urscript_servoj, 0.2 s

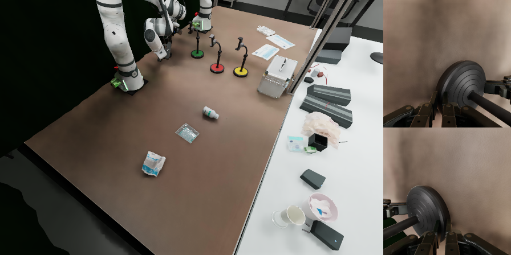R joints 50 10 36 -160 146 154 -81, -27 -151 21, -28 55 -79, 24 -75 -61, 12. L joints -54 33 -40 -132 123 153 140, -60 -37 23, 12 -56 -82, 29 -77 57, 11. Camera 816 -1084 765, -29 49 -82, 85 52 1
servoj([0.8771, 0.1678, 0.6239, -2.8002, 2.5567, 2.6895, -1.4143]) # right
rq_move(221) # right
servoj([-0.9373, 0.5775, -0.6992, -2.3075, 2.1524, 2.6687, 2.4463]) # left
rq_move(223) # left

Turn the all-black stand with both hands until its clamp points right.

servoj([0.8427, 0.2137, 0.5726, -2.7541, 2.3867, 2.6780, -1.4310]) # right
rq_move(225) # right
servoj([-0.9896, 0.6090, -0.6904, -2.2701, 2.0857, 2.6056, 2.4234]) # left
rq_move(225) # left
